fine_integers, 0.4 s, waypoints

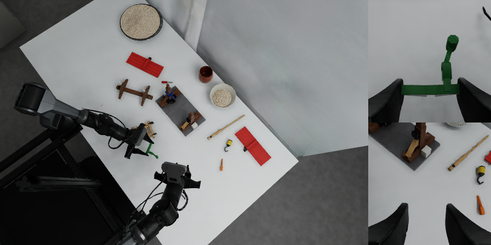R 292 -223 228, 56 37 -74, 62 -78 8, 37. L 235 -53 90, 29 -69 -66, -86 -49 14, 53. Camera 259 -277 1132, 16 20 -97, 77 -64 0
29185,-22298,22779,-26171,-9589,-10529,3739,23547,-5296,8952,21717,-11718,8711,5285

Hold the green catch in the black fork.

26446,-17408,19176,-24258,-13523,-7832,3534,23327,-5227,9688,21431,-11669,8880,1196
